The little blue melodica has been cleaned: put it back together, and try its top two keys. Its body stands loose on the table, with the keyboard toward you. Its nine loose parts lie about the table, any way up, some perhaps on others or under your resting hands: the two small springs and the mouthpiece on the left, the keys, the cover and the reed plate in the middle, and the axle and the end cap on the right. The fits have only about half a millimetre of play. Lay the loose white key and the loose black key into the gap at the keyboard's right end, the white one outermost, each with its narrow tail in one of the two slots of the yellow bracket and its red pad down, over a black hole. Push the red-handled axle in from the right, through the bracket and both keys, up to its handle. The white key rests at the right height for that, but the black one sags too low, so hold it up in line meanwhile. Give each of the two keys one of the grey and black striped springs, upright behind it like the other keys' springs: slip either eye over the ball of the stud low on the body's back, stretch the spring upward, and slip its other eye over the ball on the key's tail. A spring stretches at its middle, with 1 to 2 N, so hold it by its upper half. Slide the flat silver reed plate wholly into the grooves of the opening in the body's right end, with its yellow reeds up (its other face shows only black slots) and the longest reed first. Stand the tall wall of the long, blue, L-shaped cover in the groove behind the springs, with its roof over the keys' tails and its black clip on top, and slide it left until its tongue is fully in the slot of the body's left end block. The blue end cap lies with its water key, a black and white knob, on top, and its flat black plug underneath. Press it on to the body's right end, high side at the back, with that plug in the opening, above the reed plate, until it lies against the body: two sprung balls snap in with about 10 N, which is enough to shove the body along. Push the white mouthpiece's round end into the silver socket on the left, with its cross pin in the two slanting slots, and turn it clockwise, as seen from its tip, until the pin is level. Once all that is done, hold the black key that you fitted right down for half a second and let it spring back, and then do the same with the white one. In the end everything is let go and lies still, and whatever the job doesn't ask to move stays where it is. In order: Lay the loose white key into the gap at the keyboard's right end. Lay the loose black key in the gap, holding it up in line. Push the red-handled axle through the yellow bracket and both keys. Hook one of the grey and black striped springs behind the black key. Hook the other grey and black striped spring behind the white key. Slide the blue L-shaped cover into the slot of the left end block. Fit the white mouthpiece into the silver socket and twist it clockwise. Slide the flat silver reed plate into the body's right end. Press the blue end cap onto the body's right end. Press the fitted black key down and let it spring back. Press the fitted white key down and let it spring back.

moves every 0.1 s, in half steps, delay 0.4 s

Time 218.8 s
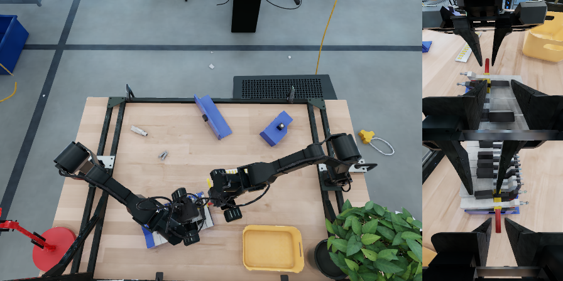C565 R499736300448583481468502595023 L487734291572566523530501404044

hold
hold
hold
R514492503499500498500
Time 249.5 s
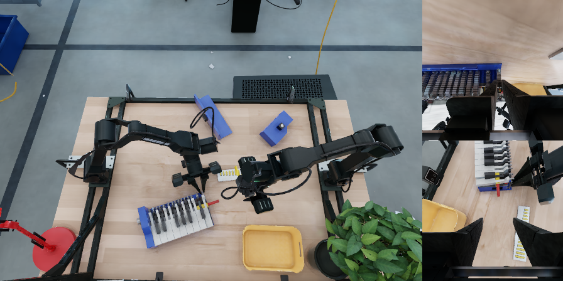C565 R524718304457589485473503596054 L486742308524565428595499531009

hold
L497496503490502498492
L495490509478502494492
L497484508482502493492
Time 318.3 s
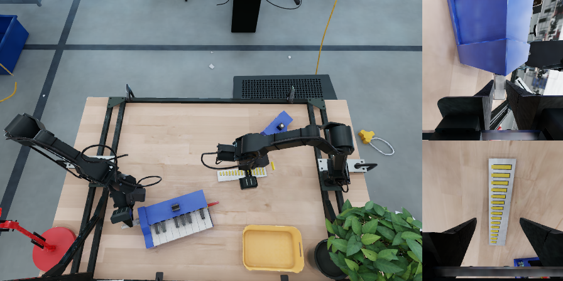C565 R526743333497600501511501401079 L422742280522563425517422440020

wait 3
R499506498500500500487
R499510498500500500487
R499514498500502500491
R497512499
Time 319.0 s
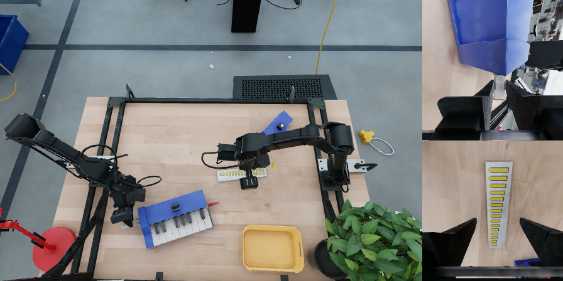C565 R526743333497600501511501401079 L422742280522563425517422440020

R498508501
R499508498
R499508498
R502510499
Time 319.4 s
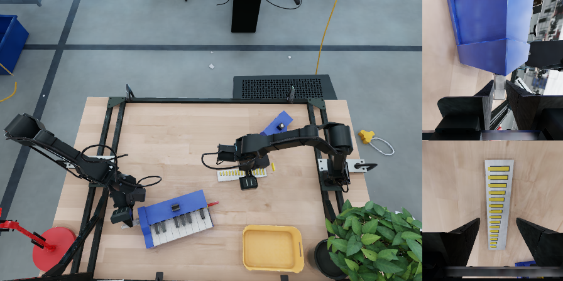C565 R526745333497600501510501400066 L422742280522563425517422440020

R500508500
R500510500
R499508498
R497506499
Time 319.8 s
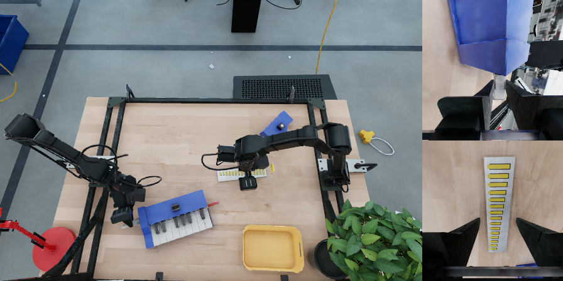C565 R526746333497600501510501400066 L422742280522563425517422440020

R500508500
R500510500
R500508500
R502510499
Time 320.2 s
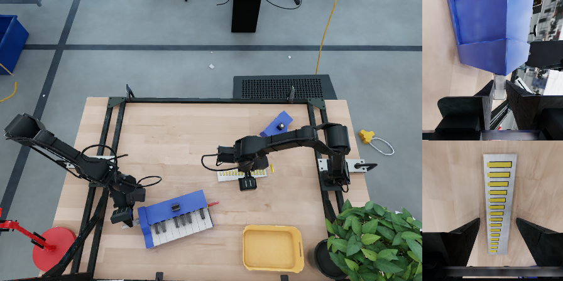C565 R526748333497600501510501400066 L422742280522563425517422440020

R501508497
hold
hold
R500500500500500500469
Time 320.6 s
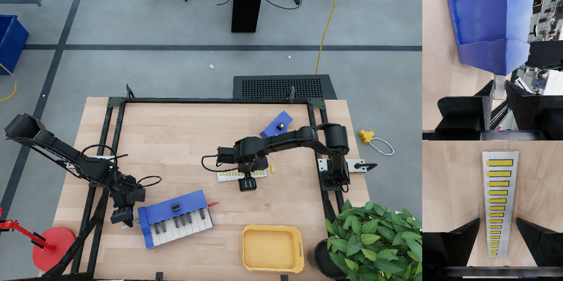C565 R526750333497600501510501400066 L422742280522563425517422440020

R500500500500500500469
R499500498500498500481
R500500500500500500490
R500500500500500500490
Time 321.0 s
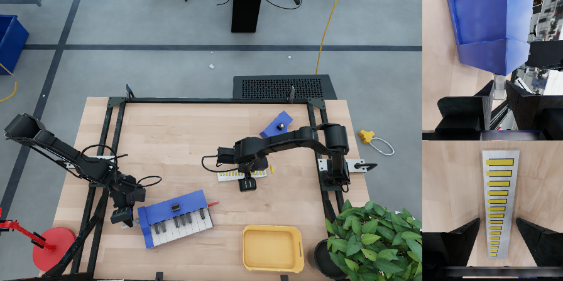C565 R526750333497600501510501400055 L422742280522563425518422440020

R500500500500500500490
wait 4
R502482499500496500490
R500464500500494500490
R498470501500480500490
R498486501500466500490
R498496501500460500490
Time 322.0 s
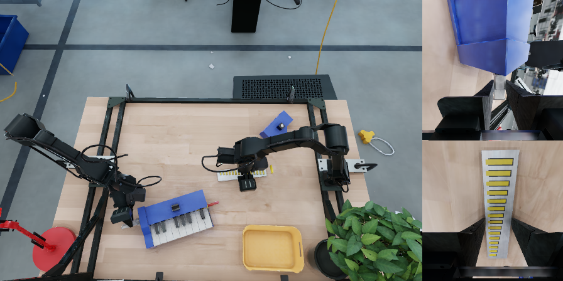C565 R525749333497600501510502401046 L422742280522563425518422440020

R497498499501460502490
R500500500501460502490
R499500498500460500490
R497500499500460500490
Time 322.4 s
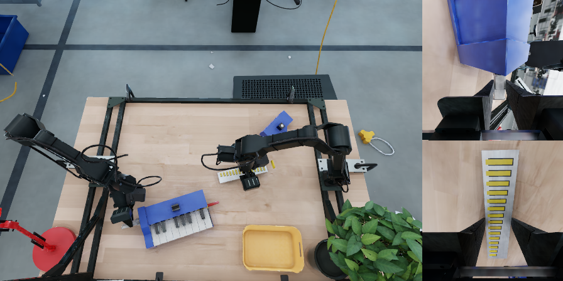C565 R526745333498600501530501405046 L422742280522563425518422440020

R498498501501460502490
R500498500501460502490
R499500498500460500490
R498500501500460500490
